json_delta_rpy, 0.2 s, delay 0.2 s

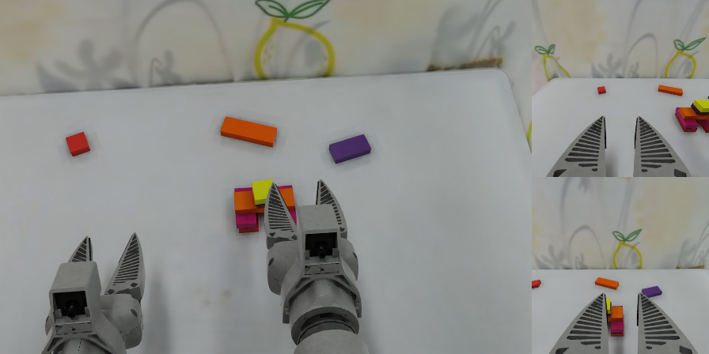R 450 -41 134, 89 -1 -45, -1 -100 -1, 52. L 407 207 110, 86 0 -51, -1 -100 0, 51. Camera 68 36 880, 48 -4 -88, -9 -100 0

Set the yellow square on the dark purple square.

{"right": {"position": {"x": -7.5, "y": -6.1, "z": 0.0}, "rotation": {"roll": -0.1, "pitch": 0.1, "yaw": 0.1}, "grip": 0.44}, "left": {"grip": 0.44}}
